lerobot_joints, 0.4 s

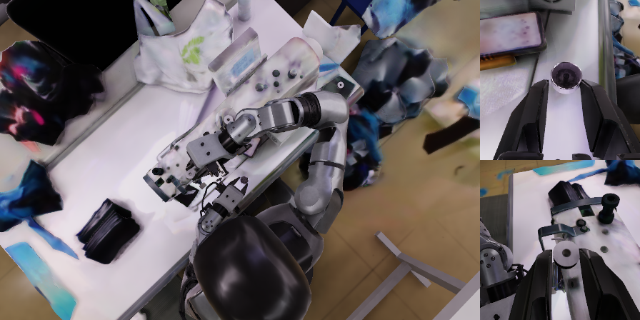R joints -69 -65 22 -31 89 53 25, 221 13 268, 8 90 -44, 98 -14 -11, 19. L joints -9 36 -44 -46 -4 45 -31, 126 -49 64, 13 -85 -52, -99 -15 0, 24. Camera 147 -59 792, 5 -4 -100, -66 -75 0
{"right_j1.pos": -68.7, "right_j2.pos": -65.1, "right_j3.pos": 21.9, "right_j4.pos": -30.9, "right_j5.pos": 88.7, "right_j6.pos": 53.4, "right_j7.pos": 24.9, "right_grip.pos": 24, "left_j1.pos": -9.3, "left_j2.pos": 35.6, "left_j3.pos": -44.0, "left_j4.pos": -45.7, "left_j5.pos": -4.2, "left_j6.pos": 44.9, "left_j7.pos": -30.5, "left_grip.pos": 30}

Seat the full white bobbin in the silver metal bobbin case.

{"right_j1.pos": -29.3, "right_j2.pos": -77.1, "right_j3.pos": -2.2, "right_j4.pos": -45.0, "right_j5.pos": 80.4, "right_j6.pos": 34.5, "right_j7.pos": 40.6, "right_grip.pos": 16, "left_j1.pos": -9.3, "left_j2.pos": 35.6, "left_j3.pos": -44.0, "left_j4.pos": -45.7, "left_j5.pos": -4.2, "left_j6.pos": 44.9, "left_j7.pos": -30.5, "left_grip.pos": 22}
